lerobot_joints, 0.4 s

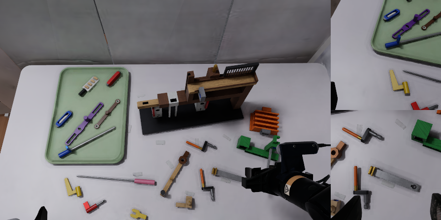R joints 27 49 -36 -6 51 28, 195 -226 204, 45 19 -87, 8 -98 -17, 60. L joints 3 0 -29 5 71 -12, 92 329 246, 78 11 -61, 20 -98 8, 100. Camera 67 12 864, 41 -1 -91, -1 -100 0
{"right_j1.pos": 26.8, "right_j2.pos": 49.4, "right_j3.pos": -35.6, "right_j4.pos": -6.2, "right_j5.pos": 51.0, "right_j6.pos": 28.2, "right_grip.pos": 60, "left_j1.pos": 2.8, "left_j2.pos": 0.1, "left_j3.pos": -29.1, "left_j4.pos": 5.0, "left_j5.pos": 70.7, "left_j6.pos": -11.7, "left_grip.pos": 100}

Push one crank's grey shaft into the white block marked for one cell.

{"right_j1.pos": 42.7, "right_j2.pos": 82.4, "right_j3.pos": -41.2, "right_j4.pos": -7.8, "right_j5.pos": 43.2, "right_j6.pos": 45.4, "right_grip.pos": 60, "left_j1.pos": 2.8, "left_j2.pos": 0.1, "left_j3.pos": -29.1, "left_j4.pos": 5.0, "left_j5.pos": 70.7, "left_j6.pos": -11.7, "left_grip.pos": 100}
